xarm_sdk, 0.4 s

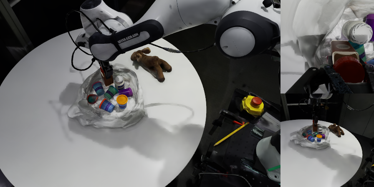R 746 26 111, -2 1 -100, -87 50 2, 43. Camera 304 468 866, 28 -47 -84, -86 -51 0
arm.set_servo_cartesian([745.7, 26.3, 111.4, 178.7, 0.0, -119.7])
arm.set_gripper_position(417)

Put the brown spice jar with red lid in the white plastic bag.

arm.set_servo_cartesian([752.5, 26.4, 85.5, 179.9, -0.1, -119.5])
arm.set_gripper_position(33)
